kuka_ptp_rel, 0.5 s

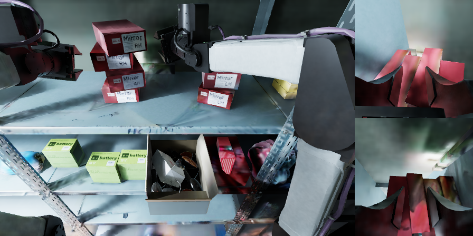R joints 30 104 89 9 11 79, 504 40 167, 94 32 -11, -4 -23 -97, 43. L joints 10 76 63 -6 -1 -78, 435 293 129, 93 18 -32, 35 -14 93, 43. Camera -94 -2 338, 78 -2 -63, -2 -100 1

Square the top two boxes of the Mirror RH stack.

R: PTP_REL {A1 0.59, A2 9.12, A3 12.59, A4 -6.02, A5 0.65, A6 5.96}
R: GRIP(42.4)
L: PTP_REL {A1 -2.54, A2 4.25, A3 2.22, A4 4.05, A5 -6.16, A6 -7.00}
L: GRIP(43.0)
